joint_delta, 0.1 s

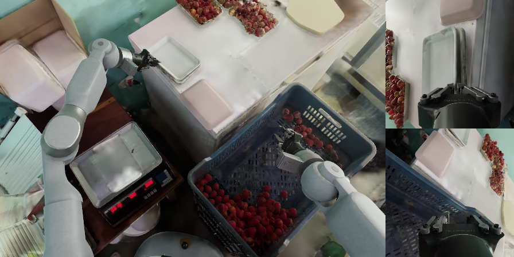R joints -91 -34 49 118 54 -22 -13, 547 -254 385, 69 23 -68, 72 -20 66, 30. L joints 158 62 -92 -26 -22 -38 37, 819 244 248, 50 -46 -74, -63 39 -67, 8. Camera 156 -39 1283, 36 7 -93, 20 -98 0

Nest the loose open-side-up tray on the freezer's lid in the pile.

R500500500500500500500501 L500498500499500500499508
